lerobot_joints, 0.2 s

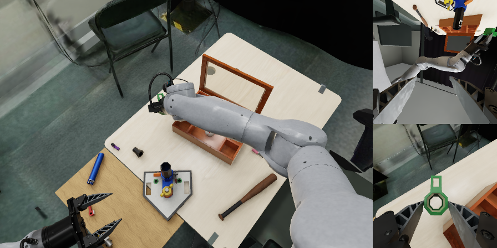R joints -49 -56 33 -72 98 29 -44, 573 -192 95, 54 2 -84, -19 -97 -14, 44. L joints 82 -31 -46 -91 119 25 70, 281 81 259, -2 -100 8, 99 -3 -10, 69. Camera 91 -19 902, 41 -23 -88, -48 -88 0
{"right_j1.pos": -49.1, "right_j2.pos": -56.3, "right_j3.pos": 33.3, "right_j4.pos": -72.1, "right_j5.pos": 97.6, "right_j6.pos": 28.9, "right_j7.pos": -44.5, "right_grip.pos": 56, "left_j1.pos": 82.2, "left_j2.pos": -31.2, "left_j3.pos": -46.4, "left_j4.pos": -91.1, "left_j5.pos": 119.0, "left_j6.pos": 24.7, "left_j7.pos": 69.8, "left_grip.pos": 87}

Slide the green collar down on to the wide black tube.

{"right_j1.pos": -53.3, "right_j2.pos": -50.9, "right_j3.pos": 34.5, "right_j4.pos": -80.4, "right_j5.pos": 98.6, "right_j6.pos": 26.8, "right_j7.pos": -41.4, "right_grip.pos": 0, "left_j1.pos": 84.6, "left_j2.pos": -29.9, "left_j3.pos": -46.5, "left_j4.pos": -92.7, "left_j5.pos": 118.0, "left_j6.pos": 25.2, "left_j7.pos": 67.4, "left_grip.pos": 89}
